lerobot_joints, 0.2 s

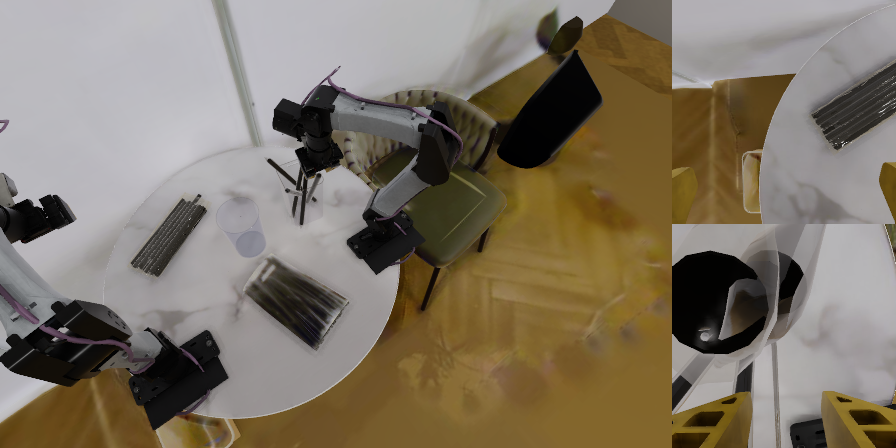R joints 31 68 63 -79 8 41, 179 -227 162, 16 -7 -98, -18 -98 4, 35. L joints 13 78 98 -84 5 11, 274 355 301, 45 1 -89, 2 -100 -1, 94. Camera -321 77 877, 41 -30 -86, -58 -81 0
{"right_j1.pos": 31.4, "right_j2.pos": 68.3, "right_j3.pos": 63.1, "right_j4.pos": -78.9, "right_j5.pos": 8.5, "right_j6.pos": 41.1, "right_grip.pos": 37, "left_j1.pos": 12.8, "left_j2.pos": 77.5, "left_j3.pos": 97.5, "left_j4.pos": -83.7, "left_j5.pos": 5.1, "left_j6.pos": 10.7, "left_grip.pos": 100}

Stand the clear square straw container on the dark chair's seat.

{"right_j1.pos": 30.8, "right_j2.pos": 67.9, "right_j3.pos": 62.4, "right_j4.pos": -76.0, "right_j5.pos": 7.8, "right_j6.pos": 39.7, "right_grip.pos": 19, "left_j1.pos": 12.8, "left_j2.pos": 77.5, "left_j3.pos": 97.5, "left_j4.pos": -83.7, "left_j5.pos": 5.1, "left_j6.pos": 10.7, "left_grip.pos": 100}
